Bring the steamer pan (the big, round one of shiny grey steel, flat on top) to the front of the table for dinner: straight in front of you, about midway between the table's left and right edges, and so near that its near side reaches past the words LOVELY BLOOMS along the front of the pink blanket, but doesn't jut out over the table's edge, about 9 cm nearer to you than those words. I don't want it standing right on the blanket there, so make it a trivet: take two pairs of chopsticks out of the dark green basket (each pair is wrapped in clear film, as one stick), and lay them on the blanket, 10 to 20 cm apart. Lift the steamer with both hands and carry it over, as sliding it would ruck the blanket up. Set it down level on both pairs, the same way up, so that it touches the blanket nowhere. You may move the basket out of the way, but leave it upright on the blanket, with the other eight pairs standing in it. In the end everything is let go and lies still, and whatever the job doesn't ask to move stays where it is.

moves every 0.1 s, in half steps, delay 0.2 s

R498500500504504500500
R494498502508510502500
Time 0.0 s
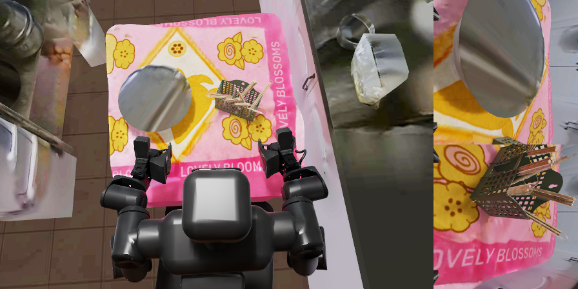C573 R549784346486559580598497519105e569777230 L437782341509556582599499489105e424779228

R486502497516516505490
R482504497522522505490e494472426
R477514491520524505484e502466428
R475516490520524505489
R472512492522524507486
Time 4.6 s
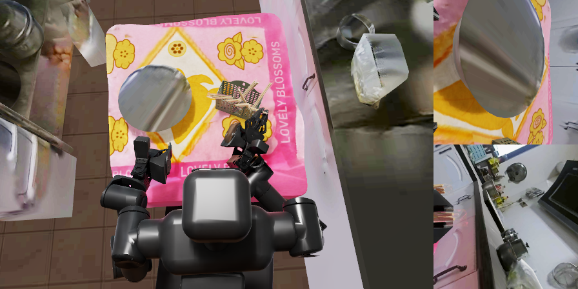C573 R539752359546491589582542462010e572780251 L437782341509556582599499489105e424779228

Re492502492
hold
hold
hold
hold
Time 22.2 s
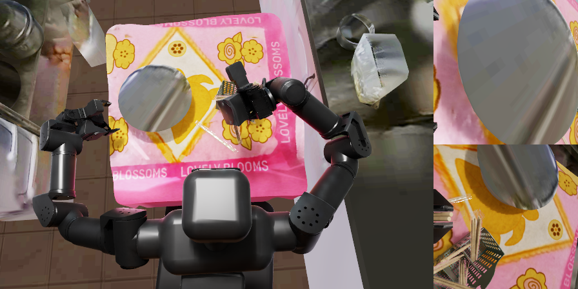C573 R502750362461584538582513556011e592726314 L393794373559574533530518406105e378745270

R464522468500490492490 L494498538497508510500
R456526461498488494490 L495500546495512514500
R445534451498486492490 L499498556495514516500
R464524468498492494490e481488513 L496498540497508512500
R462524466498490494490e481484515 L495498516
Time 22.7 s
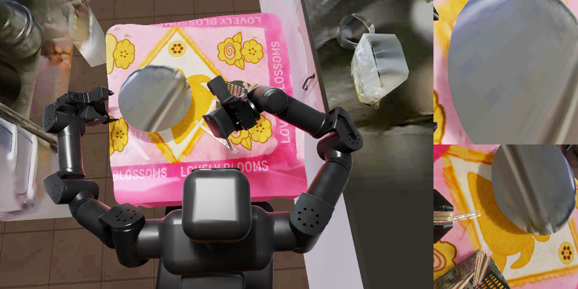C573 R491757354463586534577508563011e586726317 L392794384553581524516518403105e385743286

R460528466500490492490 L496500500
R449536455498488492490
R466526468496492494490
R466528468496492494490e473484514
R460534466496492492490e463480518
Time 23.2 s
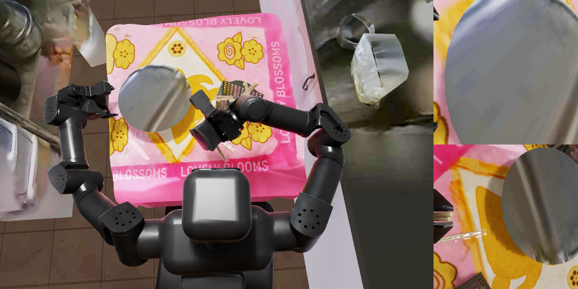C573 R481764345465589529572505569011e578725321 L391793386552582523515518403105e388741292

R452540457497488488490
R468528470498492492490
R468528472498494494490
R460536468496494492490e455488513
R450546457495490490490e443484515
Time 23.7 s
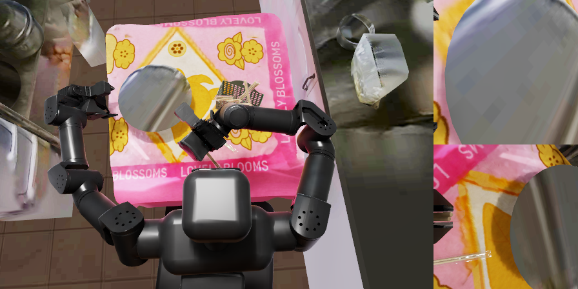C573 R472771338469591526568502573011e569724324 L391793386552583523515518403105e388741292

R471530476498494492490
R475538490500496496490
R470554500500498498490
R466566494496496496490e460512500
R474570500e466516498
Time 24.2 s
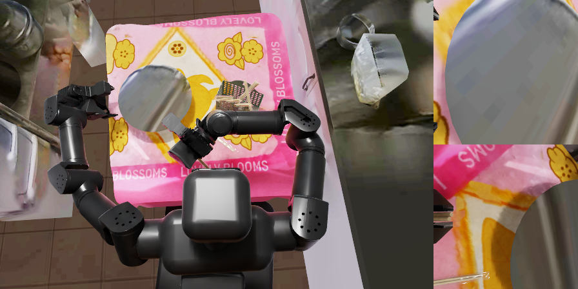C573 R462781333472593523564500577011e559724326 L391793386552583523515518403105e388741292

R481570513
R487568511
R490570507
R490574505
R492564504
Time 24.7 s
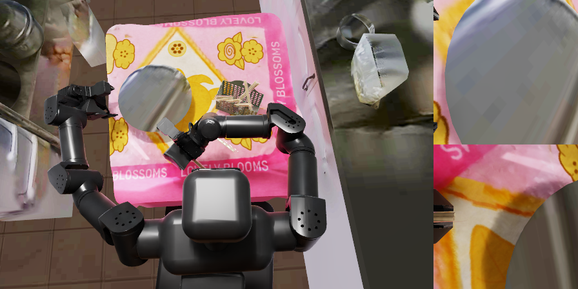C573 R457797335473594522563500578011e552729325 L391793386552583523515518403105e387740292

R498544498 Le494490500
R500530496 Le494490500
R500518496500500500514
R500508498500500500514 L502498504
R500502498498500500512 L502496504
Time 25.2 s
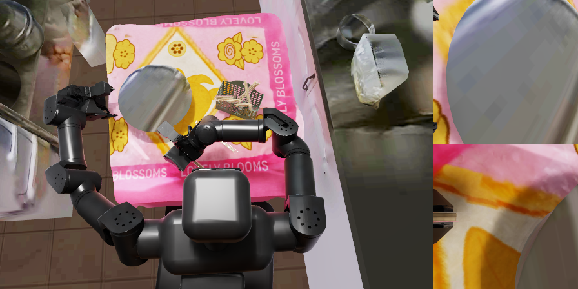C573 R456807336474594522563500577011e550734323 L391794385552583522515517403105e387740292

hold
Re500508496
Re500508496
hold
R498484498
